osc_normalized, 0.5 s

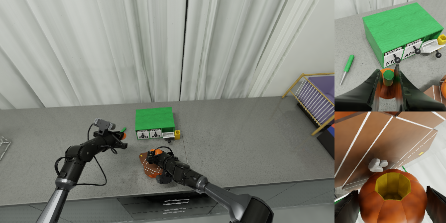R 334 3 117, 68 46 -57, -17 86 49, 70. L 381 154 233, 73 -39 -57, -47 -88 1, 11. Camera -50 -27 854, 66 -4 -75, -7 -100 0

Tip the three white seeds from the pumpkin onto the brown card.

[-0.003, 0.008, -0.001, -0.004, -0.003, 0.018, -0.12, 0.000, 0.000, 0.000, 0.000, 0.000, 0.000, 1.00]
